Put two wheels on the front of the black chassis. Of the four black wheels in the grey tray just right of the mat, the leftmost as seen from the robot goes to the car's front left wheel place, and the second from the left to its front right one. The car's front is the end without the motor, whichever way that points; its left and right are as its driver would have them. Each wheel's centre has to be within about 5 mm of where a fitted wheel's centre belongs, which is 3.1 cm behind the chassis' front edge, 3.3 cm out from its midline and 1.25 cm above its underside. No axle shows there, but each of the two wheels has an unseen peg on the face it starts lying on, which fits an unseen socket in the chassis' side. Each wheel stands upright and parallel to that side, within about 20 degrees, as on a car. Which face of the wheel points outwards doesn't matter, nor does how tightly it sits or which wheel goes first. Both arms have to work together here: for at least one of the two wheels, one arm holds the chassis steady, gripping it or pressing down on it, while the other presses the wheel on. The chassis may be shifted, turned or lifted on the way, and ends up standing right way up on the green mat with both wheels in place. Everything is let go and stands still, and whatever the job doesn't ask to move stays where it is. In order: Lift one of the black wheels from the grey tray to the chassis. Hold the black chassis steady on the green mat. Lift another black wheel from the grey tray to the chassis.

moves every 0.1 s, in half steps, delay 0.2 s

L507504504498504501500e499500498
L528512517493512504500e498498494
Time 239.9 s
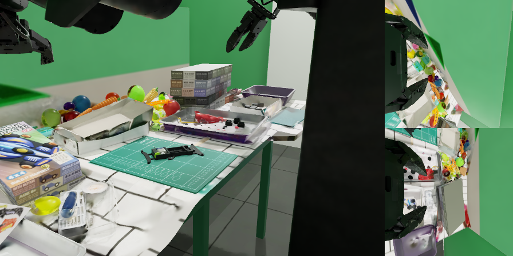C518 R529523526453583532556500583095e589481437 L385523444467557575592500540095e477484351

L560528532485526507500e495498489
L596544540478538509500e495496485
L623558540472548513500e494496479
L653570535469558514500e494494475
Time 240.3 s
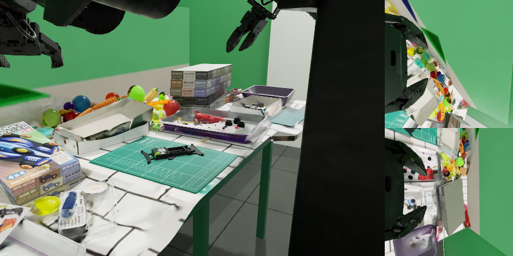C518 R529523526453583532556500583095e589481437 L396528449476563574597509524095e476483349

L673580519464564513500e491492471
L689588497462568513500e493492469
L694590473462570513500e494490466
L695588447462570512500e496490466
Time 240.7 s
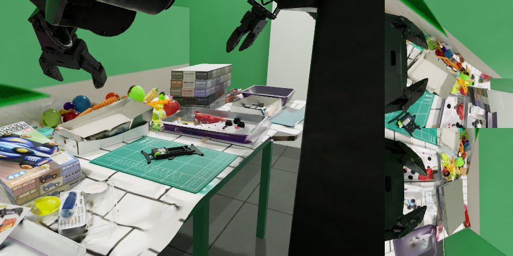C518 R529523526453583532556500583095e589481437 L424541454496577563597519483095e475482345

L682580426464568511500e496488466
L666568414467562510500e496488466
L644556409471556509500e496488468
L618542414477546507500e498488473
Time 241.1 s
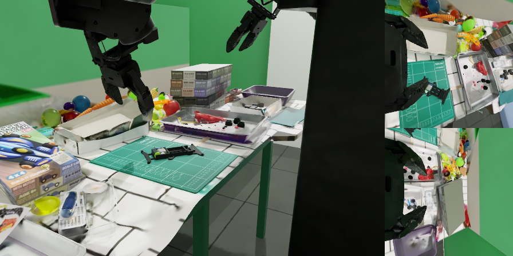C518 R529523526453583532556500583095e589481437 L464559440513593535570516431095e474480338

L585530430483534505500e498490480
L554518457490520501500e498494488
L521508481496508501500e498498494
L504504493
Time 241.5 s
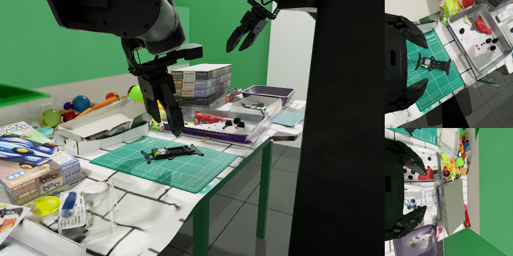C518 R529523526453583532556500583095e589481437 L481565428516597520551509414095e473478334

L503502495
hold
hold
hold
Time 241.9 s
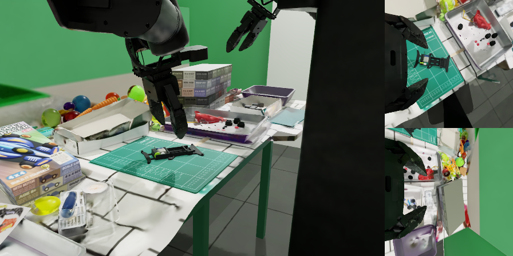C518 R529523526453583532556500583095e589481437 L483565426516597519549509413095e473478333

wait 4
R498500501e500500500
R489502499500498500500e499500502
R479506498501496502500e499500504
R468510497499494504500e498500509
R461512497499492504500e497500511
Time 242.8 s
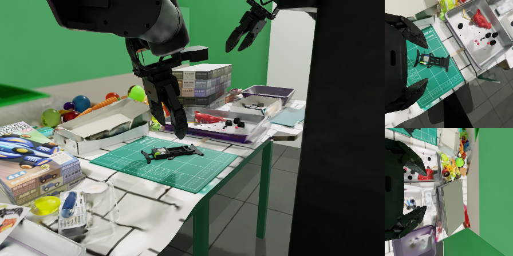C518 R526524526452582531555501583095e588481438 L483565426516597518549508413095e473478333

R451514496501490504500e496500516
R441514493501488504500e497500518
R434516489500488506500e496500520
R429516486498488509500e494500521
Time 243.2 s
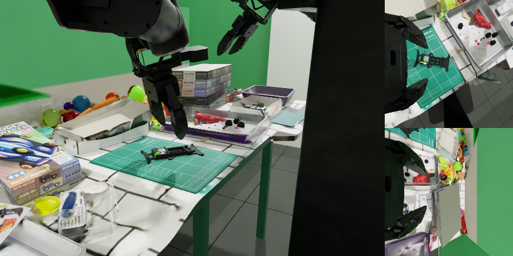C518 R516527525448581527550503587095e588481440 L483565426516597518549508413095e473478333

R425516481498488509500e494500523
R422516478498488509500e495498525
R419516472498488509500e494498527
R420516470497490509500e494498527
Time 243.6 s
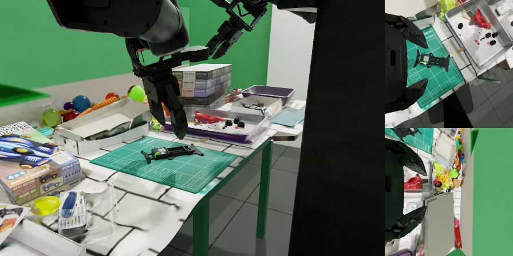C518 R503530521441577522543507590095e587481444 L483565426516597518549508413095e473478333

R420516464495490510500e492498528
R424516462495492510500e492496530
R427516459492496509500e494496529
R435516459492498507500e493494531
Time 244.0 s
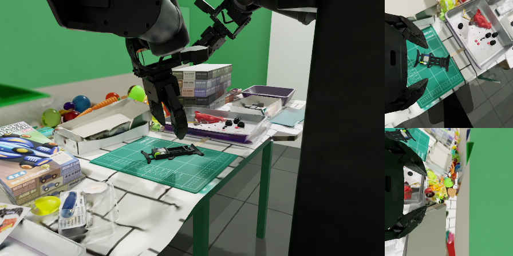C518 R485533514433573516536513592095e586480449 L483565426516597518549508413095e473478333

R442516459489500505500e493494531
R450520459489502503500e492494530
R457520461488504502500e494492529
R467524460485506500500e494492529
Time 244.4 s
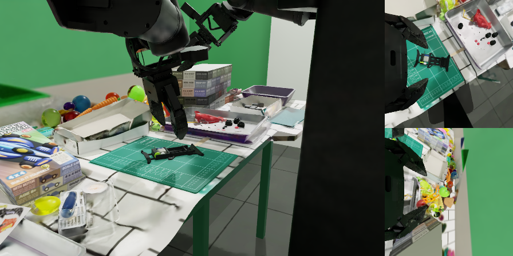C518 R470537503429570509535524590095e584479455 L483565426516597518549508413095e473478333

R478526467485508498500e496492528
R488532468483510493500e496490528
R496534474484512490500e494490529
R504534478484514488500e496490528
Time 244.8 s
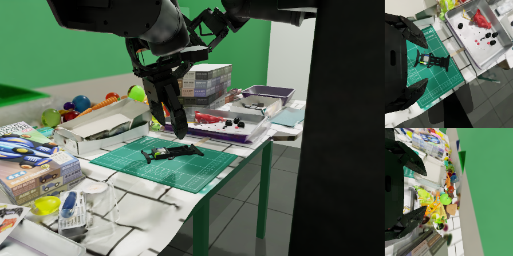C518 R465541495430571506540533585095e583478460 L483565426516597518549508413095e473478333

R515538479483516484500e497490526
R522540483484516482500e497490526
R529540485484514482500e499490523
R536540489485514479500e499490523
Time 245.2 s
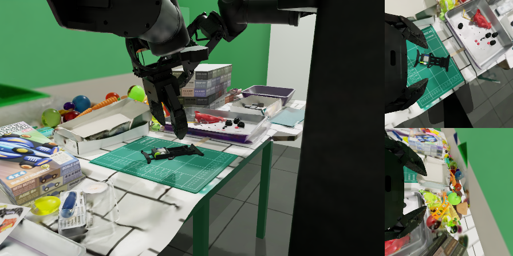C518 R466548490437578503553540575095e582476465 L483565426516597518549508413095e473478333

R543540491487516477500e498490521
R545536491487514477500e500490521
R548534492487514477500e499490519
R547532496489514478500e499490517
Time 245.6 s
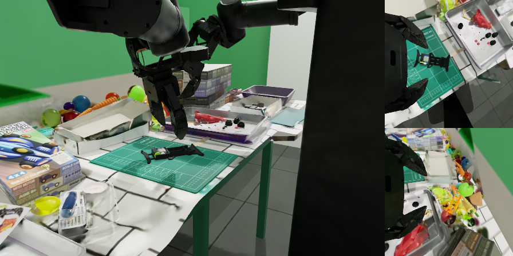C518 R475557485452588499569538561095e582474470 L483565426516597518549508413095e473478333

R547528496490510480500e498492515
R545524497490510480500e498492515
R541520498492510481500e498492513
R535516498493506485500e499494511
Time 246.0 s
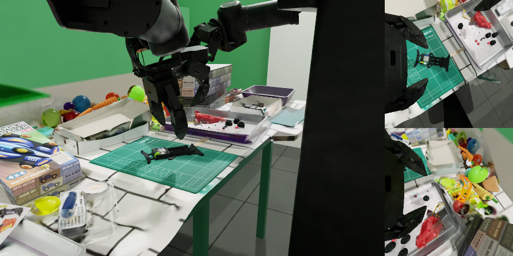C518 R484563484466594495580532551095e581472473 L483565426516597518549508413095e473478333

R529512500494504487500e500496508
R521508502497504490500e500496506
R513504500e501498504
R507504502e502498501
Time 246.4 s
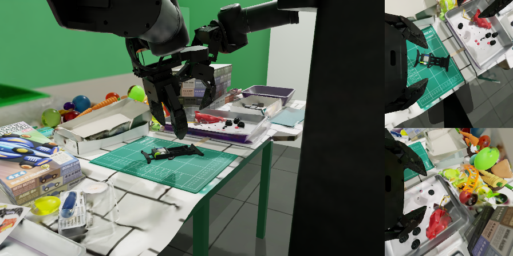C518 R490565483473596492584527547095e581471474 L483565426516597518549508413095e473478333

R502502501
hold
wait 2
R500502500501506496460 L501502504497502503461
R500504500502510491460 L502504506493506506461
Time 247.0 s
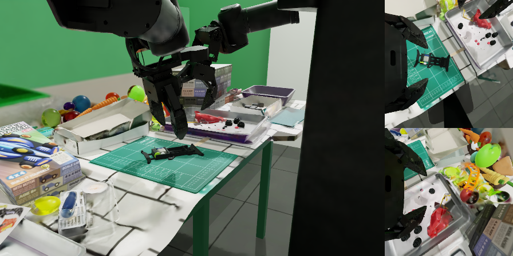C518 R491565483474596492584526547095e581472474 L483565426516597518549508413095e473478334

R493502492500512492460 L504504513493506506466
R494502493500512492461 L502506514493506506479
R494502493499510496477 L503504511497504505494
R494502493499510496488 L501504510495504506500
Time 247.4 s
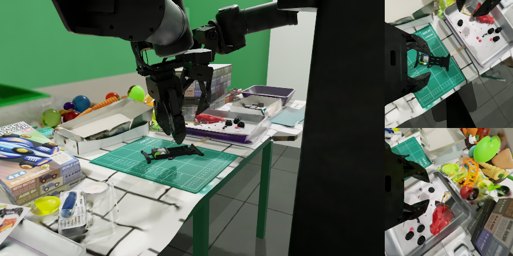C518 R491566483481598495590520540050e579473473 L483567426512598512545506411058e474480337

R496502495500512492495 L502506508493506506500
R491502492500512492500 L502504514493506506500
R491502492500512492500 L503506511493506506500
R494500493500508494500 L502504512497504505500
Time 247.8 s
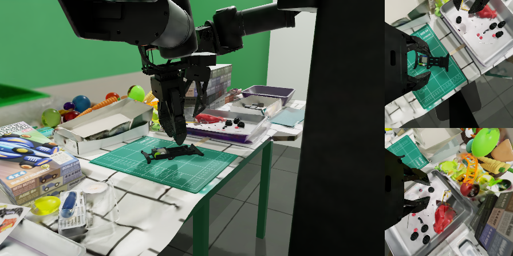C518 R491567483485599497593515533038e577474471 L483568427509599509542504409057e474481341

R492500494500510494500 L502504508497504505500
R494502495500514492500 L502504508493504506500
R491504492500514492500 L503506510493504506500
R494504493500512492500 L502506512495504506500e490504528
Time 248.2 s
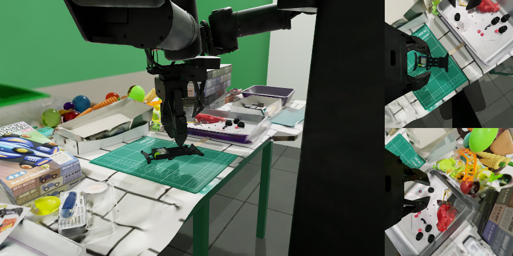C518 R490567483491600499597509525038e574476468 L484569428504600504538502408057e474482345

R494504493500512494500 L502508508497504503500e486504523
R493504496500512494500 L498508509499504502500
R494506493500512492500e480498504 L497508505497502503500
R494506495501508496500e486496510 L499508504
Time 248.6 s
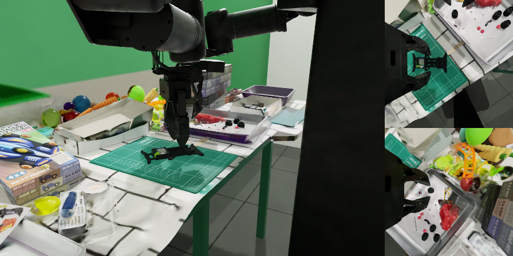C518 R490568482496600500599504517038e570477466 L485570430502600501536501407057e474483349

R496506501 L502506506
R501510502501502498500 L501508504
R501508502 L501506504
R497506497 L501506504e486500508
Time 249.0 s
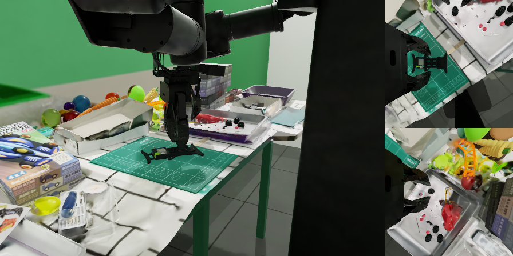C518 R489570482499600500599501512038e568477467 L484572430500600500536500407057e474484351

R497506497e496492514 L499506504e485500511
R497508497e494492516 L495506504
R500508506 L496506501
R501508504 L498508501
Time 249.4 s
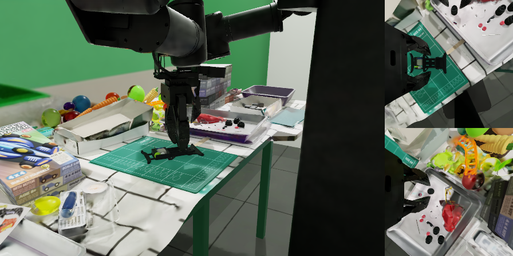C518 R489571481500600500599500511038e567476467 L485573430501600500536500407057e473484352

R500508500 L499508502
R498508499 L499508502
R497506497 L501506504
R495502497e497494509 L499502504
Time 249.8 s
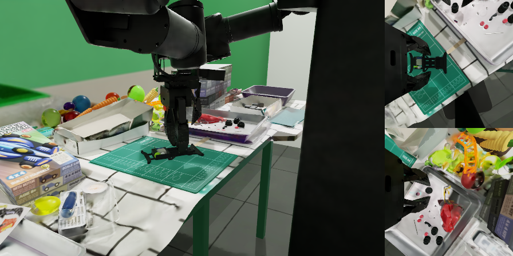C518 R489573482500600501599500511038e567476469 L484574430500600500536500407057e472484352

R497500497e497494511 L501500504e490500507
R499500504 L499500504e490500507
L497500503
hold
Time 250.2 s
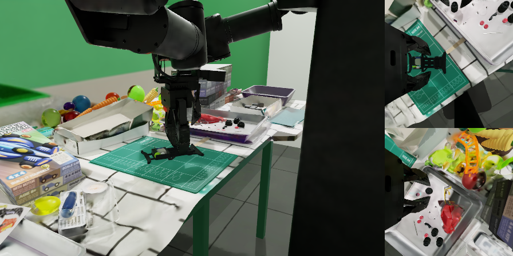C518 R489574481500600500599500511038e566475470 L485575430501600500536500407057e472484353

hold
hold
hold
R499500498498500501463 L501500502500500500460
R499500498498500501463 L501500502500500500460
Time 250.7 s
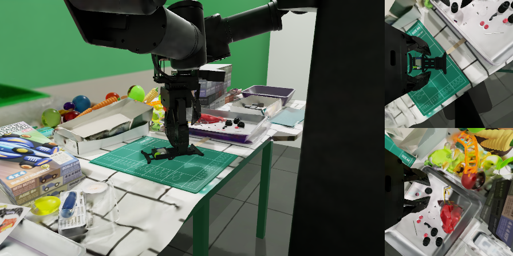C518 R489574482500600501599500511038e566475470 L484575430500600500535500407057e472484353

R500500500500500500472 L500500500500500500460
R500500500500500500478 L501500498500500500460
R500500500500500500478 L499500498500500500460
R500500500500500500478 L499500498500500500460
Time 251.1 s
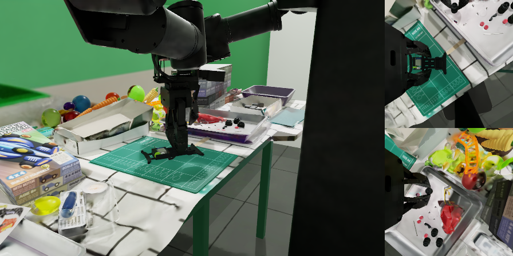C518 R489574481500600500599500511023e566475470 L484575430500600500536500407042e471484353

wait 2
R500486500 L501490502504502501490
R500474500 L499482504506504500490
R501468502 L500478506508506500490
R504468501 L500478508513508500490
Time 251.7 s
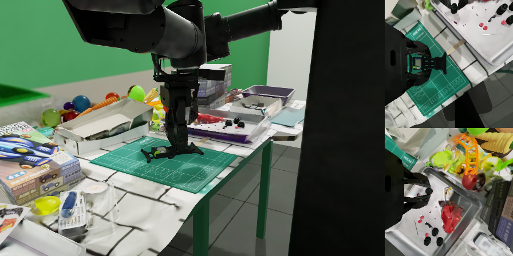C518 R488572481500600500599500512023e567475470 L484574431500600502535502406042e471483352

R504470499497490503490 L500478508516512499490
R503470495495482506490e522482531 L502480508520514498490
R504468501497478509490e524478537 L498480513525516499490
R504468499497474509490 L498480513527516498490
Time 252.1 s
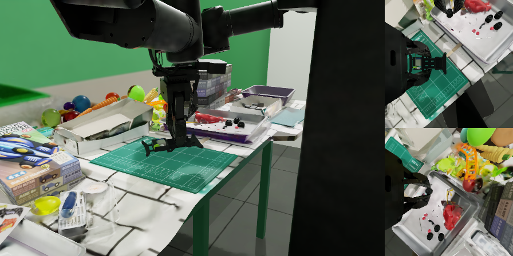C518 R488565480498600497598503518023e570473473 L484569433501599515527514405042e467481345

R506470498494474508490 L494478514529518500490
R503470495493472511490 L495480512529518500490
R503470497495472510490 L495480512527518500490
R505470496495474510490 L495480512527518500490
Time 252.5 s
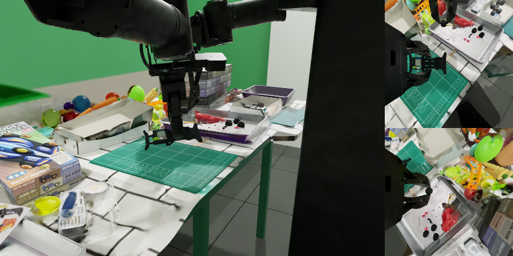C518 R488559478492599492593511534023e573470478 L484565437505594533516532407041e461477337

R501468496495474510490 L494480514529518500490
R503470497495472510490e504472532 L493480512529518500490
R501468496495472510490e501472531 L493480512527518498490
R504468501496474507490 L493482512527518498490
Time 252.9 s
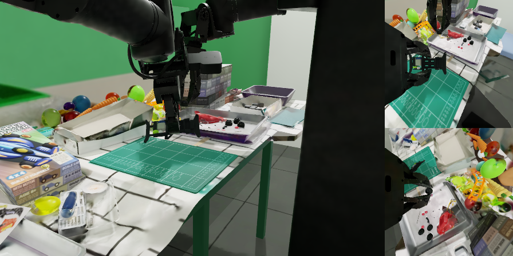C518 R488552475486597483582522553023e575465484 L484560441513583555503555416041e453471331

R501468498495474510490 L488482514528518502490
R503470497495474510490 L488482514528518502490
R506472498494474508490 L488482516529518500490
R503472497495474510490 L488484516530518501490
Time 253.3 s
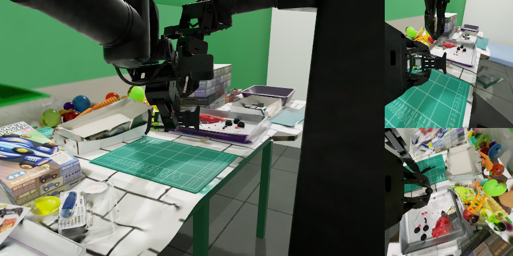C518 R488546473483596476569529566023e574461489 L485555444521571567494569428041e448467328

R502470499495474510490 L488486516528518502490
R503470497494474508490 L492484515527518500490
R499470498495474510490 L491484517528518502490
R498470494495472510490 L491484517528518502490
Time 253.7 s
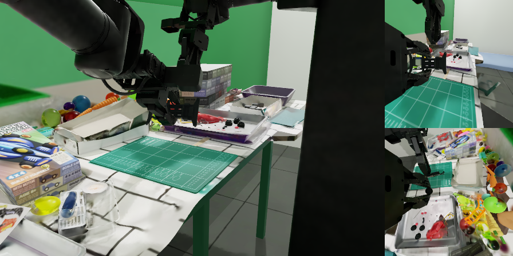C518 R489539471482592466551538577023e572457492 L484550448533552579486585450041e443465330

R498480499497484505490 L493492511516510499490
R495492504 L493502504
hold
hold
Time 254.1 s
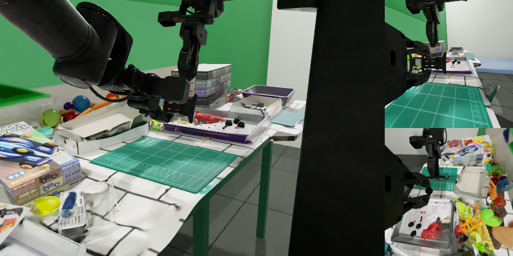C518 R489535470482591462539542582023e569455494 L483548449539542582482591462041e441465332

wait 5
R500504473e510512491
R503512411501500502490e524536468
R511510357e537554449
R520502365e532546453
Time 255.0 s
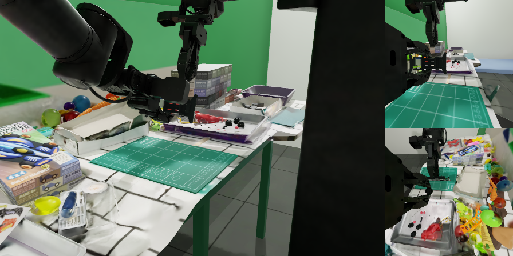C518 R489536467482591463540541582023e570456493 L483548450539542582482591462041e441465333

R515498431e516522476
R506498484
hold
hold
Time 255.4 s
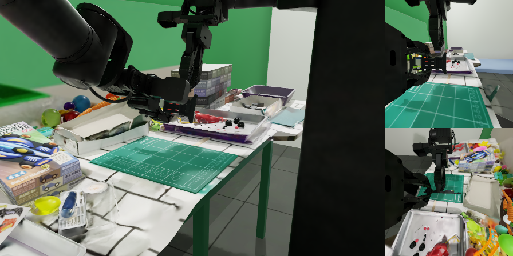C518 R491537448482591462538542582023e575463486 L483548450539542582482591462041e441465333

hold
R500502494
R500504485
R500508485
R498508488
R498508492
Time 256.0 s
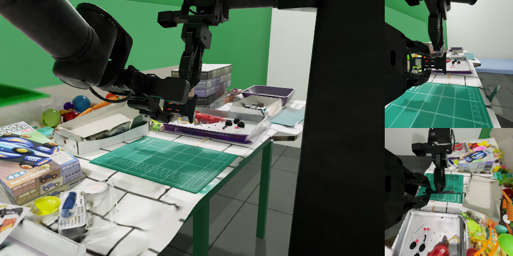C518 R491537447481591462539542582023e575464486 L483548450539542582482591462041e441465333

R500508492
R500508492
R500508492
R500508494
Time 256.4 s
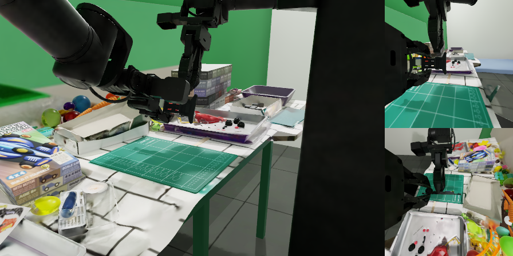C518 R490538446481591462539542582023e575465485 L483548450539542582482591462041e441465333

R500508494
R500508494
R500510492
R500510492
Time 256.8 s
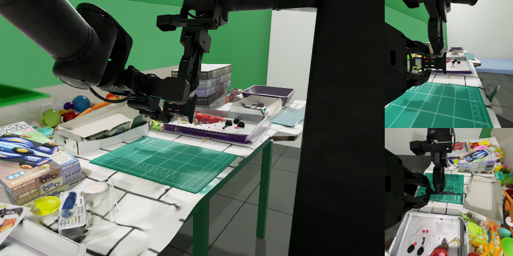C518 R490539446481591462539542582023e574465484 L483548449539542582482591462041e441465333

R500510492
R500506494
R501504496
R501504496
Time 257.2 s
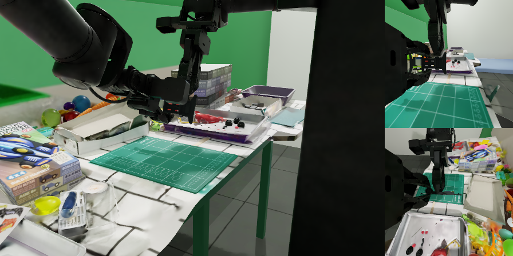C518 R490541445481591462539542582023e574466484 L483548449539542582482591462041e441465333

R501504496
R501504496
R501502496
R501502496
R501502496
R501502498499500498518
R500500500499500498518
R501496502500500500515
R499492504500500500507 L495506497
R503478511 L495506497
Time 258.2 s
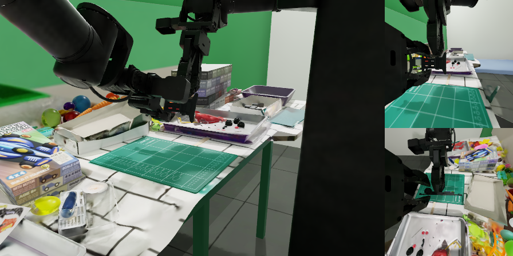C518 R490541444482591462539542582036e574466484 L483547450540541582482591463041e441465333

R506464521 L496504499
R509454529
R509450531
R506470521
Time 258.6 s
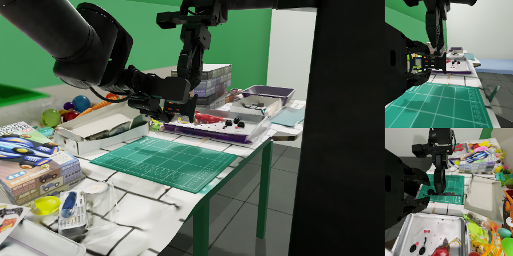C518 R491534446482590461539543581039e575464486 L483548450540542582482591462041e441465333

R502492512
R501500504
R501498504
R501498504
